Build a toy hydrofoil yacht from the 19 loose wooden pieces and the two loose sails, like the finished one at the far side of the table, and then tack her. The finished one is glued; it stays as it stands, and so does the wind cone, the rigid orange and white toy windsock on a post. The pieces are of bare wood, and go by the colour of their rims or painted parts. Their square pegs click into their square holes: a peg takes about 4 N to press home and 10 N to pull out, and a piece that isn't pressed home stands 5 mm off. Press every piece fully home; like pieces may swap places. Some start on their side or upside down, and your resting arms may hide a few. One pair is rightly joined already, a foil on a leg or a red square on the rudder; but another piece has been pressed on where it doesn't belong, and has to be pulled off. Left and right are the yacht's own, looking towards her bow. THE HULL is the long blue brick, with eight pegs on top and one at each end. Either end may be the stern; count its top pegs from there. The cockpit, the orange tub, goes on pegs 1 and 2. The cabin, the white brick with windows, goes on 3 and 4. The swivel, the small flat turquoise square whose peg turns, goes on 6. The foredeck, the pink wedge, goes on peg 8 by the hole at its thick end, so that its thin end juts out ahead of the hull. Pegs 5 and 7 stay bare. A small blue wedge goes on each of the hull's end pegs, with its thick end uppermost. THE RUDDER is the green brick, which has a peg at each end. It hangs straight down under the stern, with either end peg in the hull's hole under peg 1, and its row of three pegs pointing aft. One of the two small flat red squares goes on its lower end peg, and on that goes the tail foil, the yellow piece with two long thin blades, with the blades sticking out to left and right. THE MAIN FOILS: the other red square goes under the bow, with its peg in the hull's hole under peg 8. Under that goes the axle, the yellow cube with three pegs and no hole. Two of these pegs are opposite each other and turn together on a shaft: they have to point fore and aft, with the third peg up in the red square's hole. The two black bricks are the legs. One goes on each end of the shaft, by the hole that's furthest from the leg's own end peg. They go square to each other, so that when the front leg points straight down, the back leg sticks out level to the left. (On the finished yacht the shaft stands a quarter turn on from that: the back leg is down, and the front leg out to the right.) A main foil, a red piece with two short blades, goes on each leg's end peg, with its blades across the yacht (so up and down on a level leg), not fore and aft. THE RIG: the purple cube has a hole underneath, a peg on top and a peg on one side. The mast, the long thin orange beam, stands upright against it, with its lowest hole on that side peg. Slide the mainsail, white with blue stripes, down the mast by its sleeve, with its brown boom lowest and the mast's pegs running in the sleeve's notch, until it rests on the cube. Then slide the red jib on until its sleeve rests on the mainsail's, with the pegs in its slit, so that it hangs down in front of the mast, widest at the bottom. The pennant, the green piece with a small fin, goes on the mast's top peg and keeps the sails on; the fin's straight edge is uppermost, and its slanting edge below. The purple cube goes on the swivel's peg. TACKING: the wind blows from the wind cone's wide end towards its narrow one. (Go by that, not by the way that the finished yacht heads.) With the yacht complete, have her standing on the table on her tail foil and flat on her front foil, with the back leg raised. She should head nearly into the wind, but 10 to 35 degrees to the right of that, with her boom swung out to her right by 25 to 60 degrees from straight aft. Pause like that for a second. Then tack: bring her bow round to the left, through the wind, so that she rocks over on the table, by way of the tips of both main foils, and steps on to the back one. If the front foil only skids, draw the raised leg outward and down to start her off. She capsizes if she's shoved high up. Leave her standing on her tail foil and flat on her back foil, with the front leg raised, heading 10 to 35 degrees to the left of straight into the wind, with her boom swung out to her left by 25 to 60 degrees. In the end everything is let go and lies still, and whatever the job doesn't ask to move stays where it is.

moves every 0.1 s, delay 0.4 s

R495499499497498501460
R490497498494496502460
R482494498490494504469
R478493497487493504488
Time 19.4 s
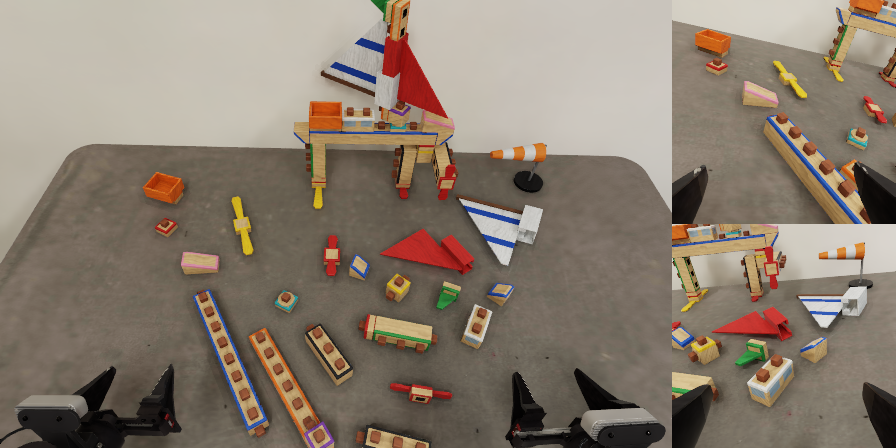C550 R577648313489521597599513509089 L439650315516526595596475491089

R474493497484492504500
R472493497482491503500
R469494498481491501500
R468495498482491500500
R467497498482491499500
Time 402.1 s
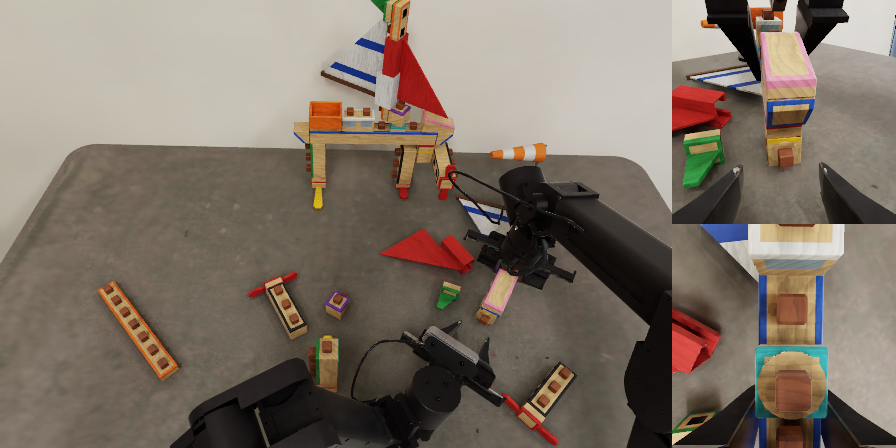C550 R580664363514596524585501448031 L563667338562516577578500438046

R500514493490501499490
R500515492489501502490
R500515491491501504490
R499515491493499506490
R499515492495497507490
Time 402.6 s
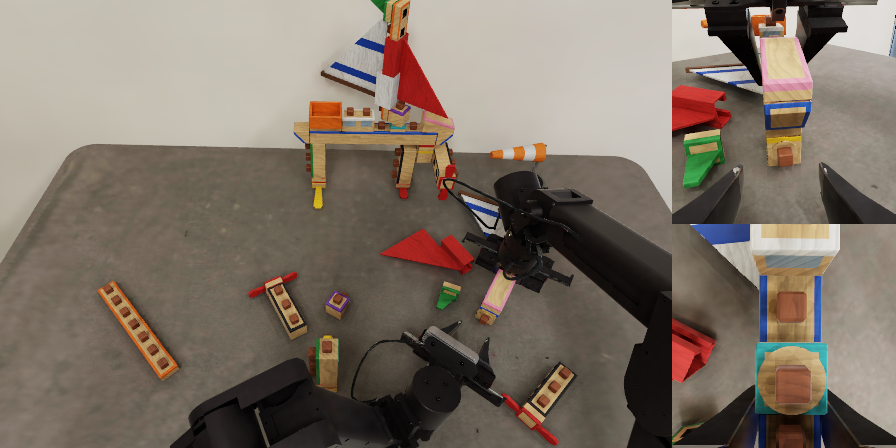C550 R580664363518596524584498446031 L563667338562516577578500438046

R498515492498495506490
R497514493499494504490
R496513494499496500490
R497512494498498499490
R497512494496499497490
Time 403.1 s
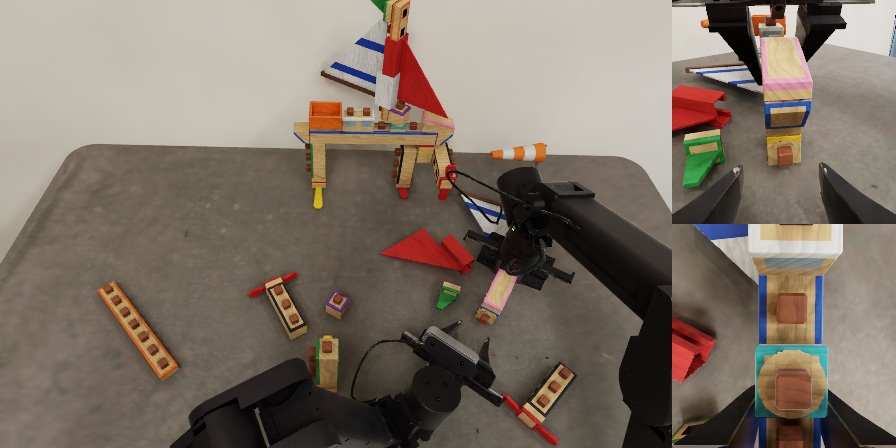C550 R581664363513596523585501447031 L563667338562516577578500438046

R498513493494499497490
R499513492492501498490
R500514492490503500490
R501515491490504503490
R501515490491505505490
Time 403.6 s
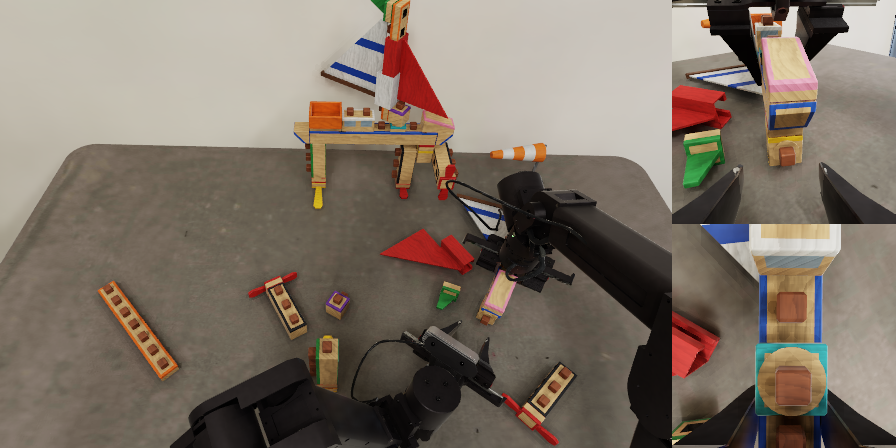C550 R580664363516595526586499450031 L563667338562516577578500438046

R500506494497503505490
R499496499503500504490
R499494498502500503490
R499494499
R500497500
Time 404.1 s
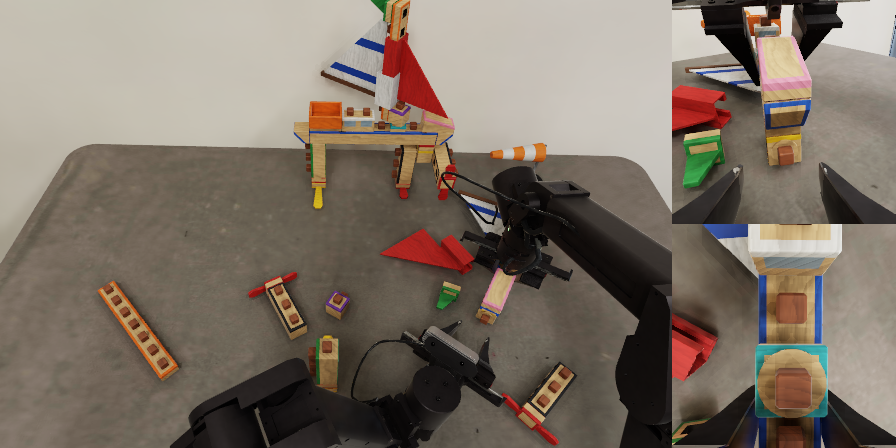C550 R580664363516596522585498448031 L563667338562516577578500438046

hold
hold
hold
R500490500 L505497496498501503500
R501481500500500500490 L510494492495503505500
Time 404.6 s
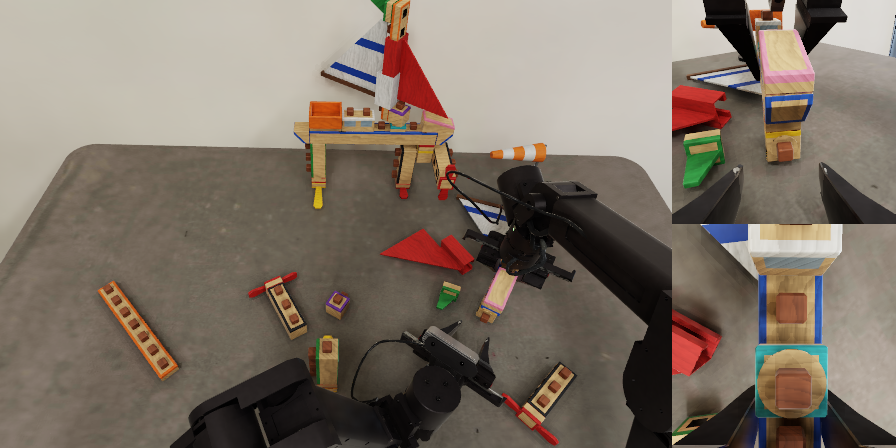C550 R580663363514596524585500448031 L563667338562516577578500438046

R506472496502501501490 L516490486491504507500
R511467491502503503490 L520490479489506508500
R511474492502503503490 L516496482491505508500
R510475491502503503490 L515501482491505509500
R510474488502503504490 L516503480490505510500
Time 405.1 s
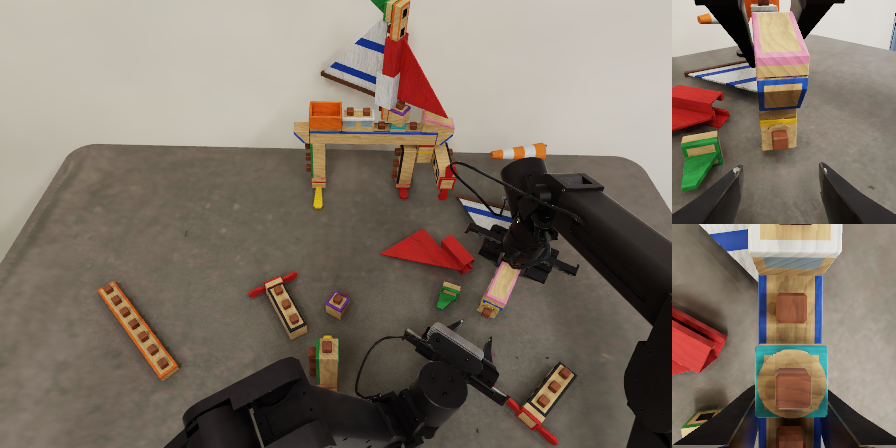C550 R580657363513596525585501448031 L565665337562522576578500437046

R512469487503504504490 L517501479489505509500
R513467486504504504490 L515499476489504509500
R511469484503504504490 L512500476489504510500
R510471483503504504490 L510500477490504510500
R510471482504504504490 L508501478491503509500
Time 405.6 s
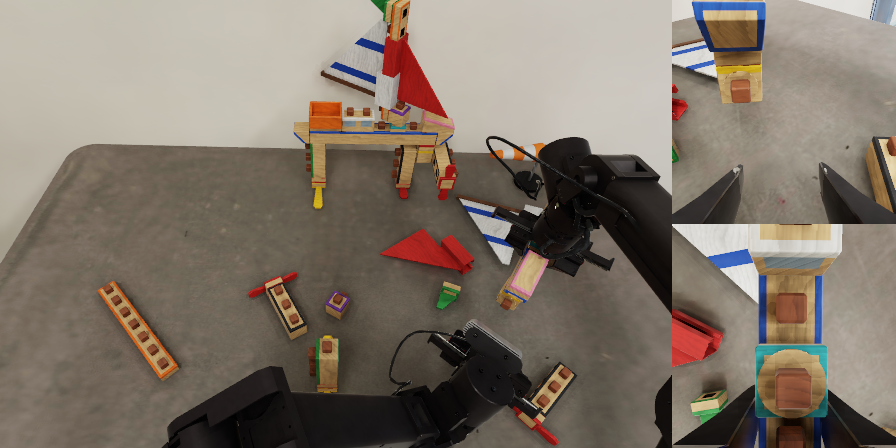C550 R587641358511595529581509442031 L574662327563542565572500431046

R509471480504504505490 L506503478491503509500
R509471480504504505490 L505505478492503509500
R508472479505504504490 L506508480492502509500
R507472477505504504490 L507511481493502509500
R505476480504503504490 L506512483494502508500
